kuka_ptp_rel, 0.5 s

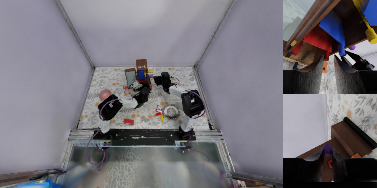R joints 20 105 64 11 6 100, 489 -105 139, 84 21 -50, -51 -1 -86, 18. L joints -52 112 62 41 -57 -53, 410 -12 163, 99 10 -7, 12 -70 71, 24. Camera -173 -1 957, 51 2 -86, 1 -100 -2

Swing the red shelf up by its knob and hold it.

R: PTP_REL {A1 -0.93, A2 -1.21, A3 -2.25, A4 1.61, A5 -4.81, A6 -1.25}
R: GRIP(0.0)
L: GRIP(24.4)
